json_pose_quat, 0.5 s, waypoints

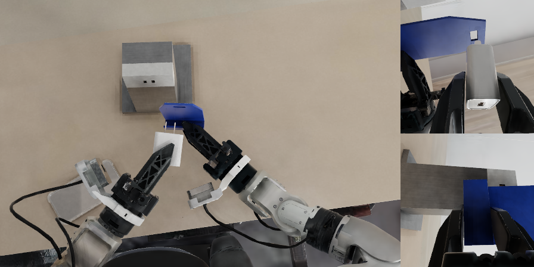R 296 -27 115, 72 70 4, -10 4 99, 25. L 240 0 210, 76 -64 14, -22 -5 97, 23. Camera 81 -36 935, 24 -1 -97, -6 -100 0
{"right": {"position": [0.296, -0.027, 0.115], "rotation": [0.313, 0.238, 0.651, 0.650], "gripper": 0.025}, "left": {"position": [0.240, 0.000, 0.210], "rotation": [0.654, 0.617, 0.223, 0.378], "gripper": 0.023}}

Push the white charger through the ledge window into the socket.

{"right": {"gripper": 0.000}, "left": {"position": [0.246, -0.015, 0.216], "rotation": [0.654, 0.607, 0.291, 0.345], "gripper": 0.000}}
